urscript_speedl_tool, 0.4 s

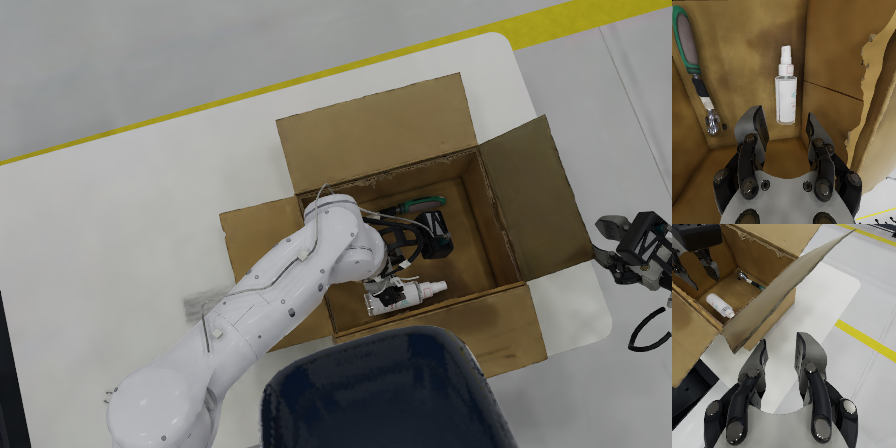R 383 1108 230, -73 47 50, 56 0 83, 33. L 93 1199 175, 39 92 -10, 27 -22 -94, 51. Camera 1309, 0 98 22, 100 0 0

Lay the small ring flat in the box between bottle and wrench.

speedl(in_tool([0.000, 0.000, 0.000, 0.00, 0.00, 0.00]), a=5) # right
rq_move(175) # right
speedl(in_tool([-0.064, 0.035, -0.241, 0.02, -0.08, 0.18]), a=5) # left
rq_move(132) # left
